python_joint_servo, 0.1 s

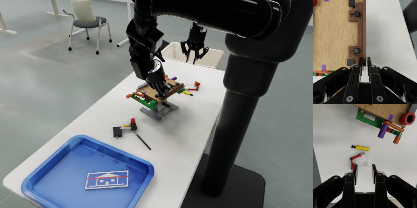R joints 104 -12 -39 106 -91 37 -2, 286 -129 205, 14 -5 -99, 98 13 14, 32. L joints -95 25 45 -92 -63 4 26, 285 149 164, -10 -37 -92, -98 20 3, 13. Camera -76 807 677, 41 -69 -60, -86 -52 1
right.servo_j([1.817, -0.215, -0.688, 1.842, -1.596, 0.648, -0.027])
right.gripper.move(0.032)
left.servo_j([-1.654, 0.432, 0.786, -1.605, -1.096, 0.067, 0.455])
left.gripper.move(0.013)

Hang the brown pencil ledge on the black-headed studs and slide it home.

left.servo_j([-1.659, 0.433, 0.783, -1.612, -1.099, 0.072, 0.453])
left.gripper.move(0.021)
